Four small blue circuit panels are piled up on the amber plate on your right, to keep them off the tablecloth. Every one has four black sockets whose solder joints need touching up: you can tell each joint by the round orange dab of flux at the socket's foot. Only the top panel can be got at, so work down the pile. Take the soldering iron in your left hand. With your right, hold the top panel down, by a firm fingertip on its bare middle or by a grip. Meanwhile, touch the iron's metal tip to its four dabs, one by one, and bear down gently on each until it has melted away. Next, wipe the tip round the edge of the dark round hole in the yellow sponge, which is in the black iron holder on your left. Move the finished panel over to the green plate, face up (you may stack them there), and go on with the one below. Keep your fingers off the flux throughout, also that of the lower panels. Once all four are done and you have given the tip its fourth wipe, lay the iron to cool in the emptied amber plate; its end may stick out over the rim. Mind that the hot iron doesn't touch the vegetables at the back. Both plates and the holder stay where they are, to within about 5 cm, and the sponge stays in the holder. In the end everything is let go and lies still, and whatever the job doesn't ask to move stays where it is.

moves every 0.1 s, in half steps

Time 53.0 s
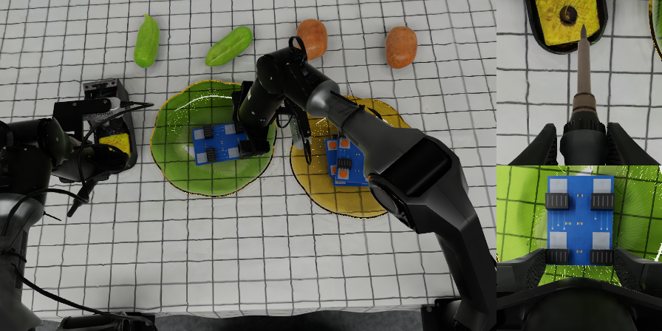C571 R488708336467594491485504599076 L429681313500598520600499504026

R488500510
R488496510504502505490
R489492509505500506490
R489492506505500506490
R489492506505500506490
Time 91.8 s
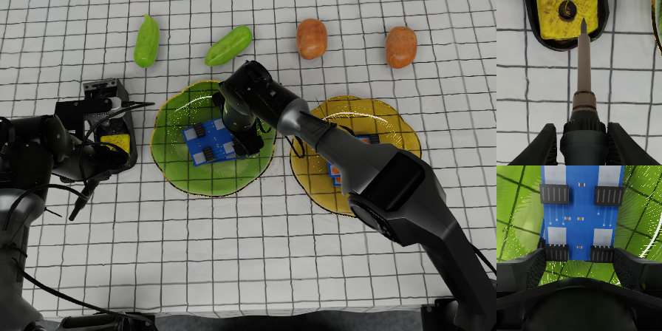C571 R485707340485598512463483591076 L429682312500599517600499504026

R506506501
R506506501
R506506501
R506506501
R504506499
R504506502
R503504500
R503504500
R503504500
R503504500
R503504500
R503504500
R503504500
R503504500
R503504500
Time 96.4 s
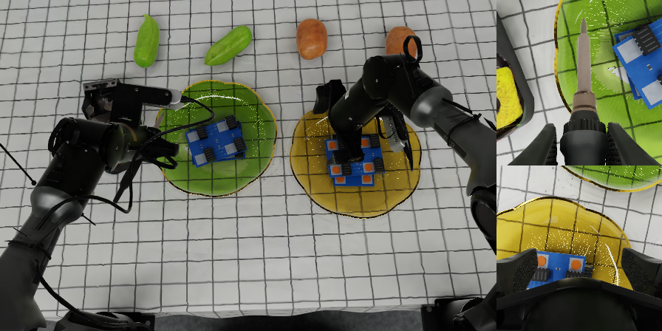C571 R529699331469595500483495598096 L450681325506591540598503479026

R581500486491512515500 L582496535522522495490
R581500486491512515500 L584496528523522494490
R580500485491512515500 L587494522522524492490
R579500483490512516500 L590494520522524492490
R563504483490508513500 L591492514521524491490
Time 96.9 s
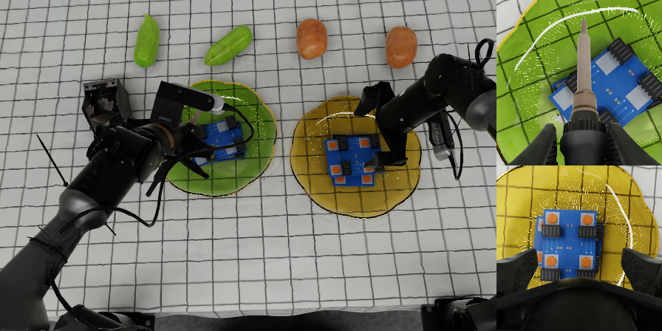C571 R546699329461592499493498600096 L468680329517584551593504463026

R547508485492506512500 L592490509520522489490
R536510487492506509500 L592488503518522488490
R520506489493504508500 L565492504512516493490
R509504493497502505500 L566492499511516491490
R501502494 L572492494512518490490
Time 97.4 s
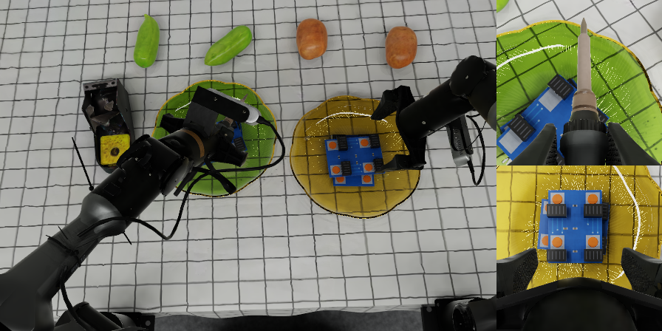C571 R553700328458591497495501600096 L483678328529578555587503450026

R498500494 L587486490516522488490
L567490495512516490490
L564490490511516488490
L561490487511516488490
L564490484511516488490
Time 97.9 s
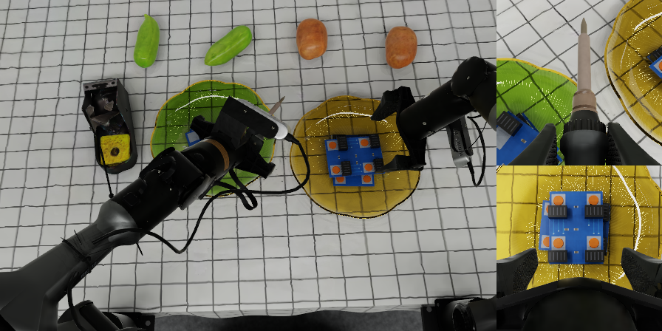C571 R552700328457590497495501600096 L496676325542571557580501440026

L557490485510514490490
L547492491507512492490
L536494494505510493490
L531496493505508493490
L529494495504506492490
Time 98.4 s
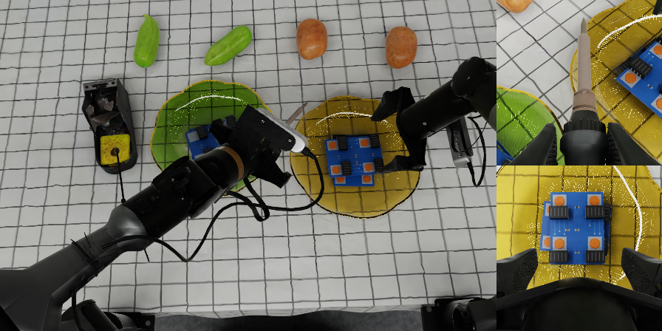C571 R552700327457590497495501600096 L504675322548567556575501434026

L527494496504504492490
L523496497503504495490
L523498497503504495490
L522498495503506495490
L517498499502504496490
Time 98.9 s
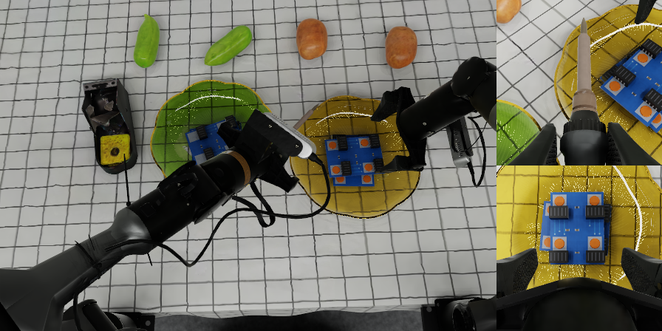C571 R552700327457590497495501600096 L507674320552565555573500432026

L511498501
L510500502
L508500504
L508500504
L508498504
L508498504
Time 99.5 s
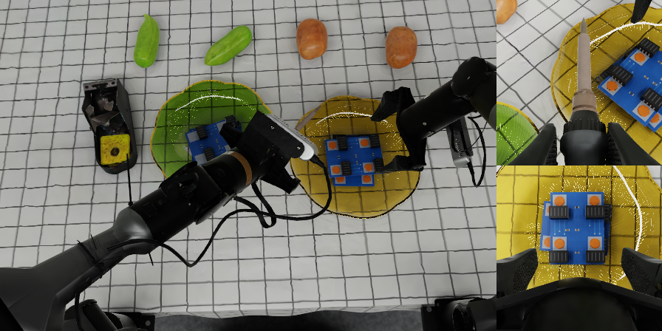C571 R552700327457590497495501600096 L508675320552565555572500431026

L505496503
L505496503
L502494503
L501496502
L501496502
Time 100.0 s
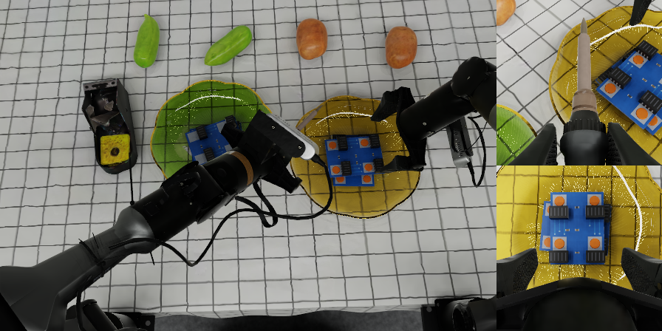C571 R552700327457590497495501600096 L508674320553565555572500431026

hold
hold
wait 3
R500514497 L506504495497504505490
R502528496 L514508492493508511490
R502536496 L522516483485514520490
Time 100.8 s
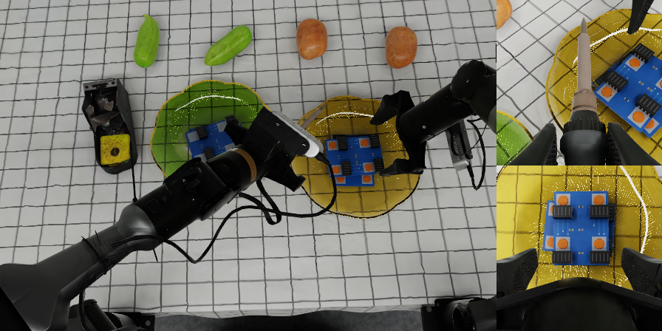C571 R552702326457590496495502600096 L510674320553566553571500429026

R502540503 L528526475480518526490
R502538506 L529532469477522532490
R502536509 L529534466475524533490
R502526509502502499496 L529532466473524534490
R502516509 L531532465473524534490
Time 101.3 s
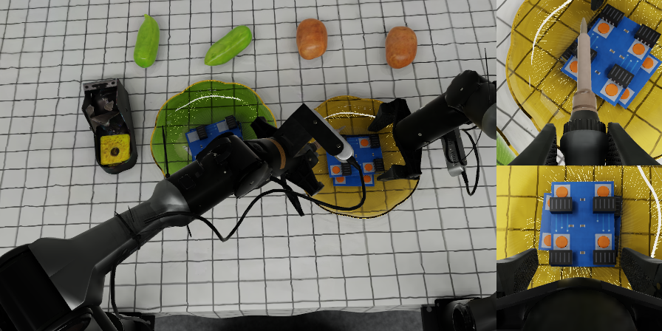C571 R552708326456590496495502600094 L518678316545582535559502420026

R502510506502502499485 L531532465473524534490
R502506506502502499487 L531534465473524534490
R502506506502502499473 L531536475478518527490
R502506506502500499479 L529536485485514520490
R501506504502500499484 L525534493488510514490
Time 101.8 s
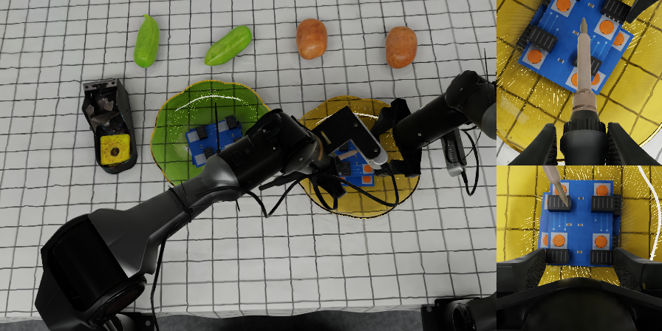C571 R552708326457590496495502600077 L526684313534592519549500413026

R501506504502500499484 L519528495492506512490
R501506504500500500484 L515522496493504508490
R500504503 L511518494495504507490
R501504502 L507516497497502505490
R501504502 L506514498
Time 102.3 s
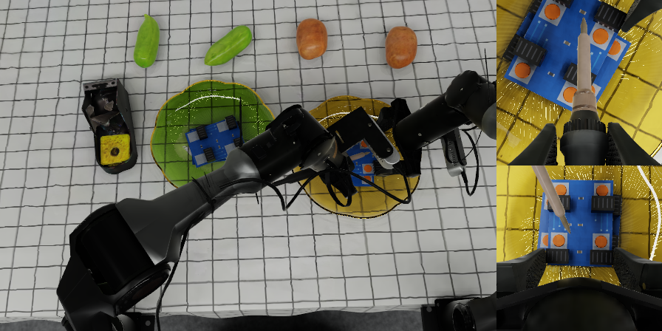C571 R552708326456590496495502600077 L530688314532593517547499412026

R501504502 L506514498
L506514498
L502512496
L496508495
L495504494
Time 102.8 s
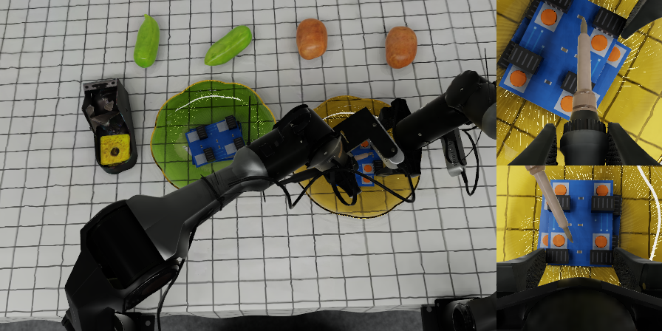C571 R552708326456590496495502600077 L532689315532593516547499412026

L495502494
L493504495
L493504495
L493504495
L495504497
L498502497
hold
